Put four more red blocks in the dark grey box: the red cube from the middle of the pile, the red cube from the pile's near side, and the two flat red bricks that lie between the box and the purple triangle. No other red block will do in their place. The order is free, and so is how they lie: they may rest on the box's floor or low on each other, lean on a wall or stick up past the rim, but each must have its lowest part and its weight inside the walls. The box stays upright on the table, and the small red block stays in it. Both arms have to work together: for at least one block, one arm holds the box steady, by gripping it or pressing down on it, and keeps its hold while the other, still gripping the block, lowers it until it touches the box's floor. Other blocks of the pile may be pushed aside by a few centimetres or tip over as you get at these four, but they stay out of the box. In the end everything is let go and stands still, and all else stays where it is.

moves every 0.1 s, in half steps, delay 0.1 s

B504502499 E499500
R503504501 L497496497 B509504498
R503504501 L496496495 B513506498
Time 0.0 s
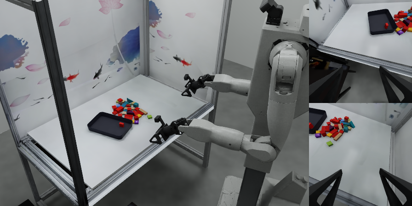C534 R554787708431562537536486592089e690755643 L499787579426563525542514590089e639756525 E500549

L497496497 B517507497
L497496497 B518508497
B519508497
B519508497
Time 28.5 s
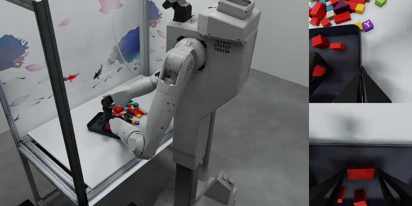C534 R423824644497600491407501537077e528736665 L453823637517578560590512459003e494746514 E500549

R515426521501496502500
R534430556504494502500
R552462585507494500500
R558494591508494498500
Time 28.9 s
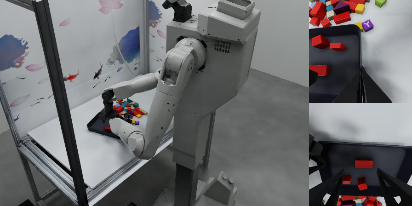C534 R427812649496600491405499533077e534736672 L453823637517578560590512459003e494746514 E500549

R560508576507492496500
R559506562505490497500
R554500561504490500500
R550498563504492500500
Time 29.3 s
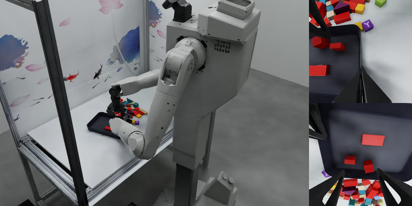C534 R439813663498600495404500526077e544736685 L453823637517578560590512459003e494746514 E500549

R555502567506492499500
R557504571505492497500
R554502565505492497500
R535500542
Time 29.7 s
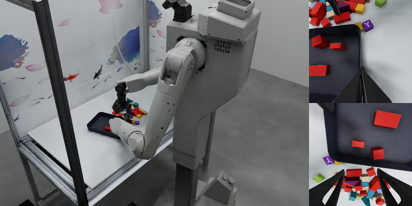C534 R447814674500600497402500522077e551735691 L453823637517578560590512459003e494746514 E500549

R527500533503496501500
R527500528
R526498527502496499500
R525500529502496499500
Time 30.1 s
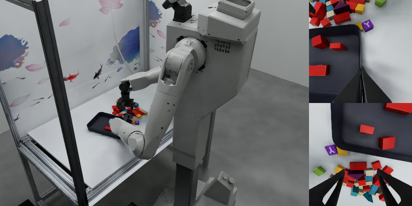C534 R452813678499600499402500519077e556734696 L453823637517578560590512459003e494746514 E500549

R517498527
R509506515
R503512505
R500516500
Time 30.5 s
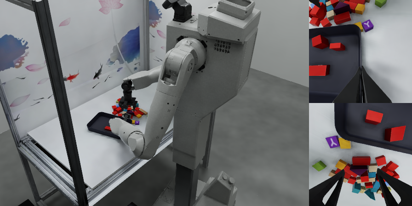C534 R455815683500600500402500518077e559734697 L453823637517578560590512459003e494746514 E500549

R499516498
R498514497
R499512498
R499506498
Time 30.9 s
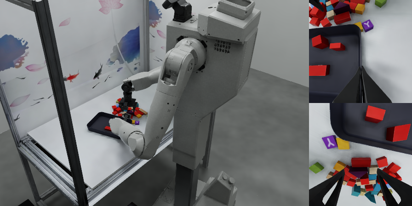C534 R455817683500600500402500518077e559734697 L453823637517578560590512459003e494746514 E500549

hold
hold
hold
R500514496
R499526494
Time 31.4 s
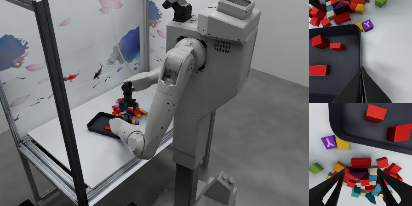C534 R454818683500600500402500518077e558735696 L453823637517578560590512459003e494746514 E500549

R500536493
R503538493
R502530496
R500524500
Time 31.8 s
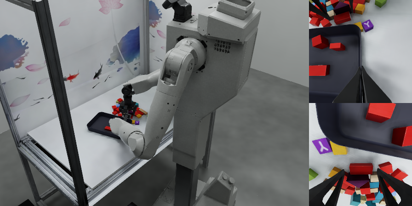C534 R455825682500600499402500518077e557736693 L453823637517578560590512459003e494746514 E500549

R498516501
R500512500
R499506498502498499472
R500504500502498499472
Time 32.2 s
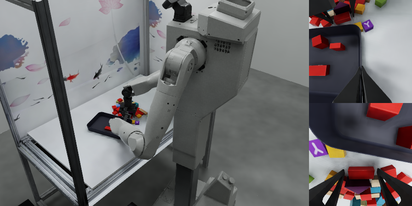C534 R455827681500600499402500518066e556737692 L453823637517578560590512459003e494746514 E500549

R500500500500498500484
R501500502500500500491
R499498503500500500491
R499498503500500500491
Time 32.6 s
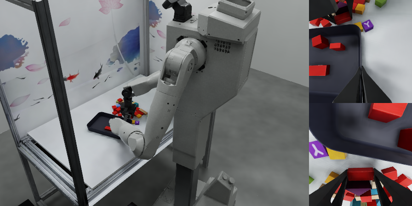C534 R455827681500600499402500518060e557736693 L453823637517578560590512459003e494746514 E500549

R500472504
R499446503
R497428502
R496424512
R494450513
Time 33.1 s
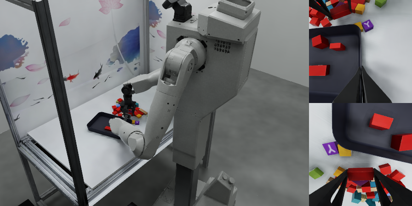C534 R455815680501600499401501516060e558735696 L453823637517578560590512459003e494746514 E500549

R495478508
R499498503
hold
hold
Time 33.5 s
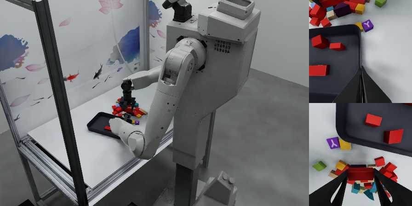C534 R454814681500600499401500517060e557734696 L453823637517578560590512459003e494746514 E500549

R474500488500510500490
R447500474500518500490
R449498470500512500490
R435486462499510503490
R432490469501516502490
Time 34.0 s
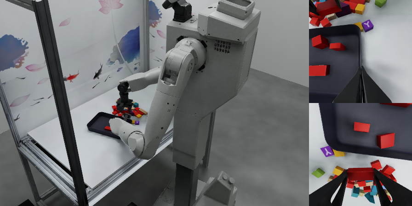C534 R447814676501600499403501526060e550735691 L453823637517578560590512459003e494746514 E500549

R425494473501520502490
R447494478501512502490
R442492470499512503490
R436494471501516502490
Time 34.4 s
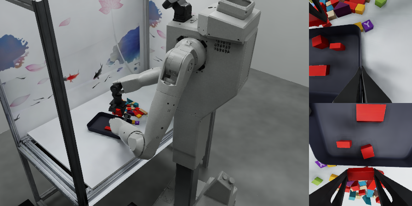C534 R437814671501600499407501536060e540734684 L453823637517578560590512459003e494746514 E500549

R426496470501522502490
R445488471499512503490
R441490465499512503490
R436500469500518500490
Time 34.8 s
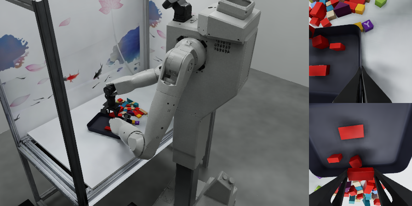C534 R426814666500600499411500546060e529733675 L453823637517578560590512459003e494746514 E500549

R428508474500524500490
R441526468498512501490
R456546466
R479548478498500501490
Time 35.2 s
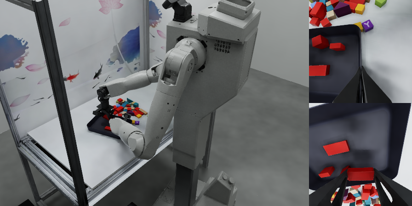C534 R415820663499600500417499555060e519729664 L453823637517578560590512459003e494746514 E500549

R497542488
R500534500
R502524503
R497508499
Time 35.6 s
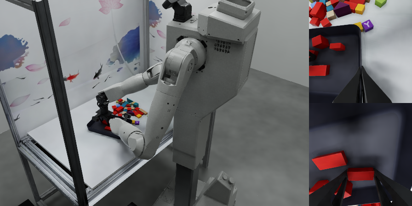C534 R414827663500600500417500557060e513727657 L453823637517578560590512459003e494746514 E500549

R500504500500500500520
R500504500500500500520
R500504500500500500515
hold
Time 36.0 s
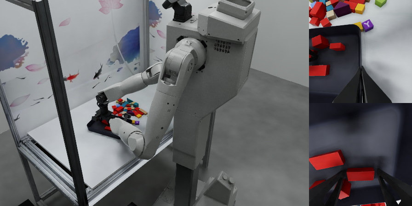C534 R415828663500600500418500557078e512726657 L453823637517578560590512459003e494746514 E500549

R497498495
R498498497
hold
R500474500
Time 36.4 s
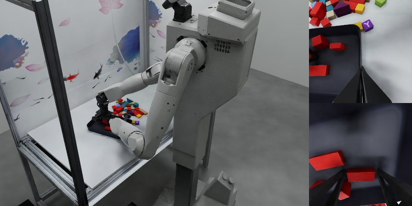C534 R415828663500600500418500557078e513726658 L453823637517578560590512459003e494746514 E500549

R500450500
R514432519500494500500
R536432548503488501500
R558464572504484500493
